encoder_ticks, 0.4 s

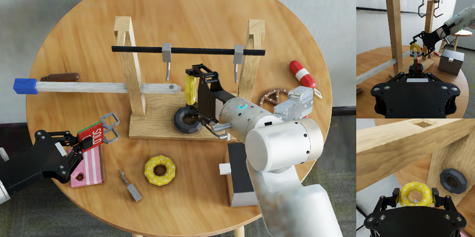R joints 25 -7 -15 -77 107 3 -49, 594 1 102, 66 45 -60, -67 -1 -74, 53. L joints -34 60 68 -79 -62 -26 -32, 480 175 140, 57 -80 -17, -81 -58 4, 6. Camera 150 3 877, 45 3 -89, 2 -100 -2
2334,1969,1879,1176,3263,2078,1490,53,1666,2731,2820,1144,1338,1747,1688,6

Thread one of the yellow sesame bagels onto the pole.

2374,1955,1791,1236,3289,2002,1534,42,1666,2731,2820,1144,1338,1747,1688,0
